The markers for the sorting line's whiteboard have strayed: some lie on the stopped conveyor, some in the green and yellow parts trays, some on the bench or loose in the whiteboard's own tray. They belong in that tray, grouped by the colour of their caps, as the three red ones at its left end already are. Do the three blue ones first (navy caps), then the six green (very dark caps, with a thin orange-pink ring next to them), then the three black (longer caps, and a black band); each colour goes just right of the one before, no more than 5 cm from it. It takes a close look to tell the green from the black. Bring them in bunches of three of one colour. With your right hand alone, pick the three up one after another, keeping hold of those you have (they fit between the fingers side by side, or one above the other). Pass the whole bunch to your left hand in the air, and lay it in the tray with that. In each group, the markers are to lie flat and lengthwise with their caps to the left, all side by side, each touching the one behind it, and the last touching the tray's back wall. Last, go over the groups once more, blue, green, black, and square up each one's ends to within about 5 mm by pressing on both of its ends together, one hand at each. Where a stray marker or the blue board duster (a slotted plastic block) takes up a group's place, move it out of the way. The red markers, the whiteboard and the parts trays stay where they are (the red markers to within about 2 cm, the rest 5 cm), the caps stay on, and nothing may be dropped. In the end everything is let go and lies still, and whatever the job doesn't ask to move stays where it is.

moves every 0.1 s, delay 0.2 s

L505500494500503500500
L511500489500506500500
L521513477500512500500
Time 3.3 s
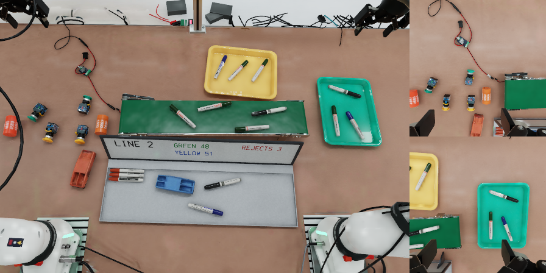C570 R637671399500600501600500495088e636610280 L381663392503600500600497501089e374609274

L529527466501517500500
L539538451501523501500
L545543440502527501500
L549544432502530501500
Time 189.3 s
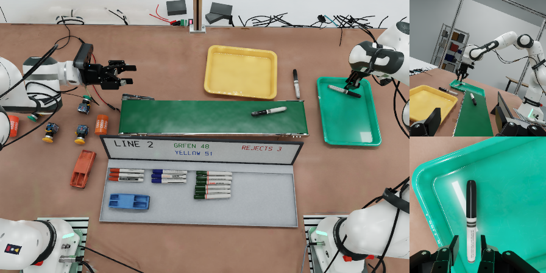C570 R669760408500600500463500407033e645631309 L447709384600500501501465406076e380624298

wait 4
R504511499
R508523497
R510530495
R510533495
R508527495
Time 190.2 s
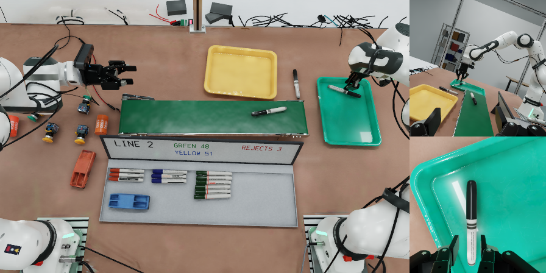C570 R670762408500600500463500407033e645632310 L447709384600500501501465406076e380624298

R505520497
R502511499
R501505500
hold
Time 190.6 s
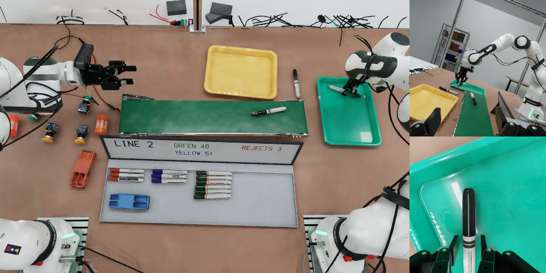C570 R672771406500600499463500407033e647636313 L447709384600500501501465406076e380624298

hold
hold
hold
R500500500500500500466
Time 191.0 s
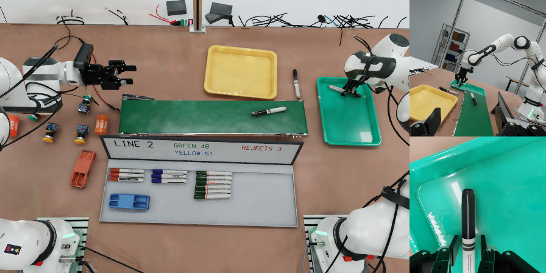C570 R672772406500600500463500407033e647636314 L447709384600500501501465406076e380624298

R500500500500500500466
R500500500500500500467
R500500500500500500483
R500500500500500500484
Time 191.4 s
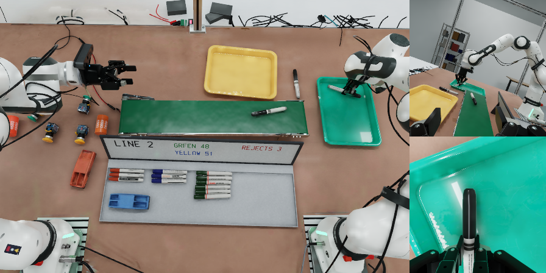C570 R672772407500600500463500407017e647636314 L447709383600500501501465406076e380623298

R500500500500500500484
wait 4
R500488500
R500476500
R494464499500495500490
R487454497499489500490
R474454494499480500490
R465458493498473500490
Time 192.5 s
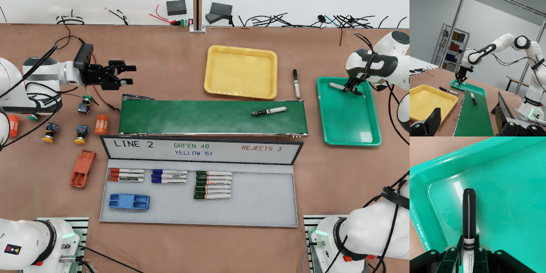C570 R672768409500600501465501406017e647635313 L447709383600500501501466406076e380623298

R453465491498462499490
R446471489498455497490
R442473488498450497490
R440474487498448496490
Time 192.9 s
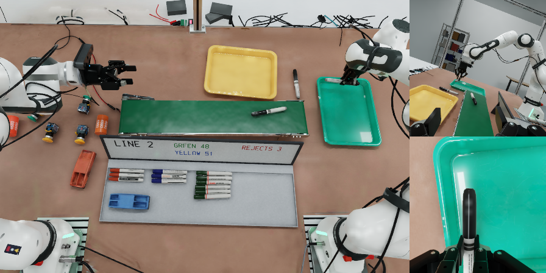C570 R661758412497600502494502400017e645630309 L447709383600500501501466406076e380623298

R441473486498447496490
R443472486498447496490
R444472487499447496490
R446471488499447495490
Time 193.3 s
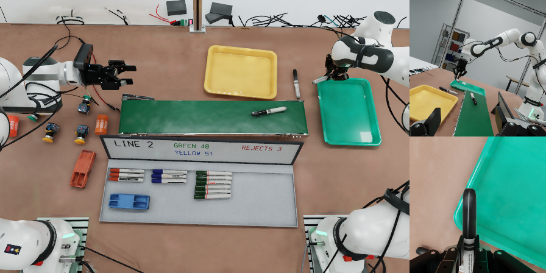C570 R642752413496600502546503411017e641628307 L447709383600500501501466406076e380623298

R446478490499447495490
R447484492499447495490
R453490494499452495490
R459494496499457495490
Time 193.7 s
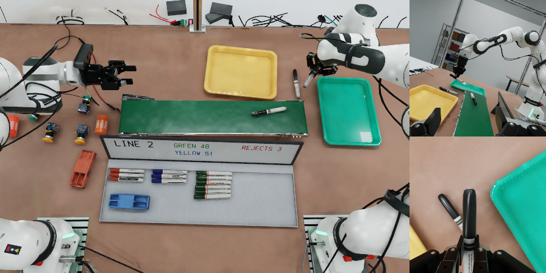C570 R623746412496600501586505448017e638626305 L447709383600500501501466406076e380623298

R471508497499466495490
R479521499499474495490
R490532500499484496490
R496538501499491496490
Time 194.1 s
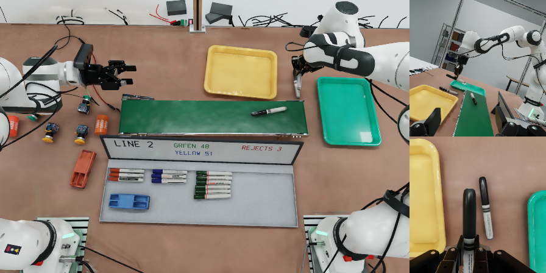C570 R609745411496600501599504488017e635626306 L447709383600500501501466406076e380623298

R500540503500495496490
R502539503500497496490
R502526503501498496490
R503514504501498496490
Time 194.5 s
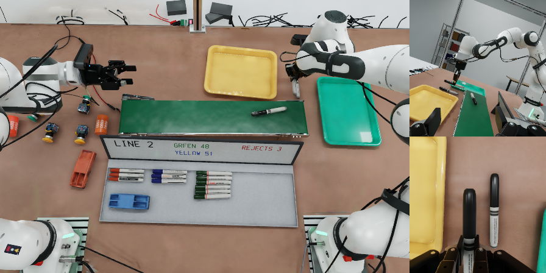C570 R606755410497600499600503498017e635630310 L447709383600500501501466406076e380623298

R504504504501499496490
R504499503501499496490
R504499502501499496490
R504500501501499496490
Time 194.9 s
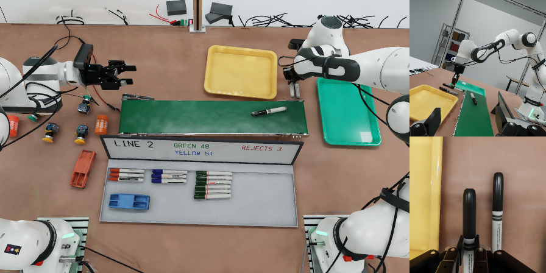C570 R606760411496600499600504498017e635633312 L447709383600500501501466406076e380623298

R503500500500499496490
R502500499500500497490
hold
hold
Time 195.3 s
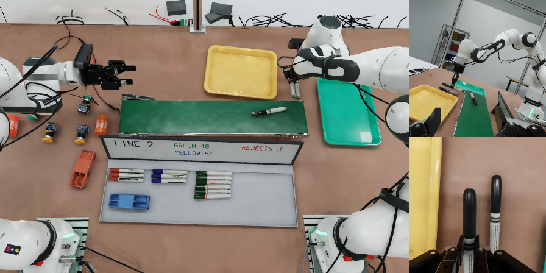C570 R607760411498600500600502500017e635633312 L447709383600500501501466406076e380623298

R501499499
R501499499
hold
hold
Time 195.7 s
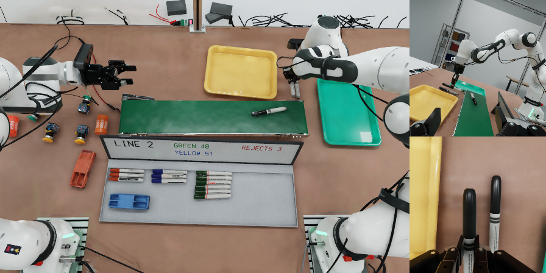C570 R607760411499600500600501500017e634633313 L447709383600500501501466406076e380623298

hold
hold
hold
hold
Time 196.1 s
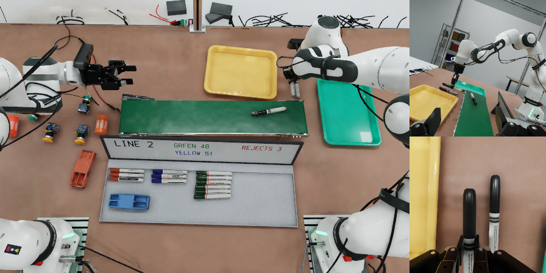C570 R607760411500600500600500499017e634633313 L447709383600500501501466406076e380623298

R502510507
R504521514
R505530517
R504536519
R501534516
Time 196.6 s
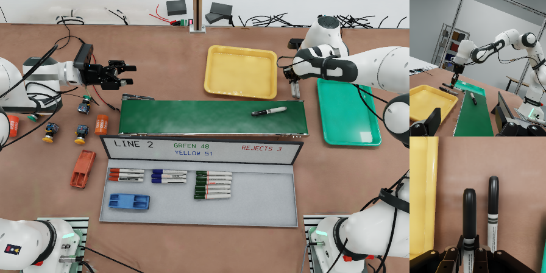C570 R608762412500600500600500499017e634634313 L447709383600500501501466406076e380623298

R499528514
R497519512
R497513510
R497508509
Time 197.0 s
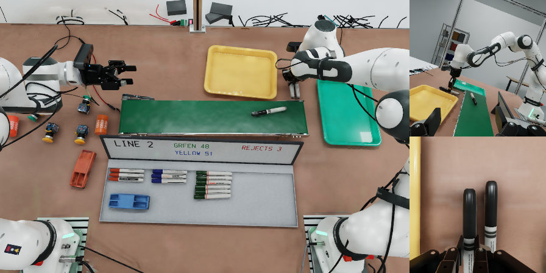C570 R610770414500600498600500498017e634640318 L447709383600500501501466406076e380623298

R498506508
R498506507
R498506507
R498506507
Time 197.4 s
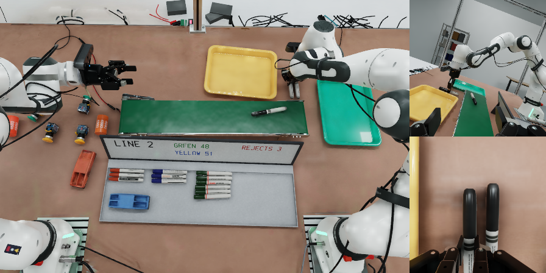C570 R609771415500600498600500499017e634641319 L447709383600500501501466406076e380623298

R498506506
R499505504
R499503502
hold
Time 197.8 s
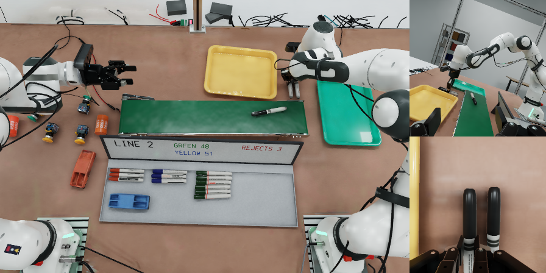C570 R609772416500600499600500499017e634642319 L447709383600500501501466406076e380623298

hold
R501498500
R501498499
hold
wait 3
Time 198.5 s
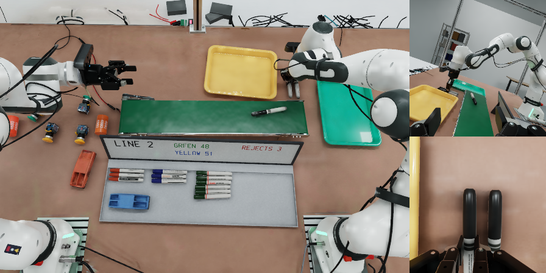C570 R609773417500600500600500499017e634643320 L447709383600500501501466406076e380623298

hold
hold
R500494498500500500514
R500490498500500500507
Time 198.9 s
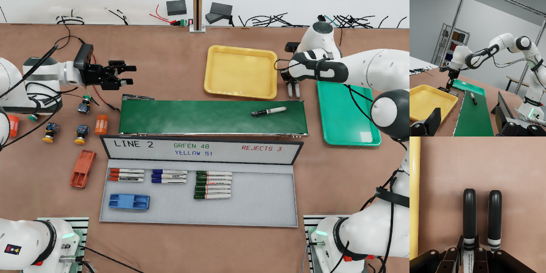C570 R609773417500600500600500499017e634643320 L447709383600500501501466406076e380623298

R500479498500500500507
R500469498
R505472484499500500540
R509478469499500500540
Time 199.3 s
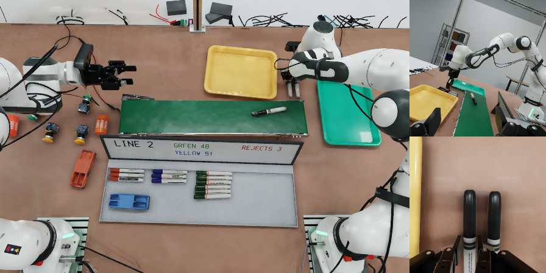C570 R609771418500600501600500499024e634642319 L447709383600500501501466406076e380623298

R513486454498501501540
R517492444498501501537
R513496454499501502525
R507498466499501502512
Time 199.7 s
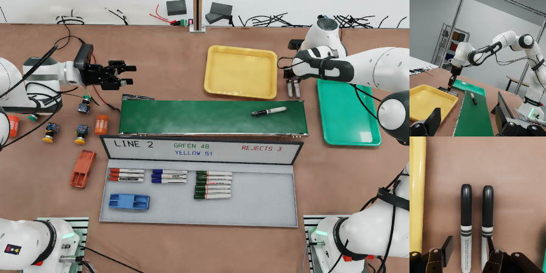C570 R611766414501600501600499500056e634637316 L447709383600500501501466406076e380623298

R501513478
R497528486
R496526490
R497521493
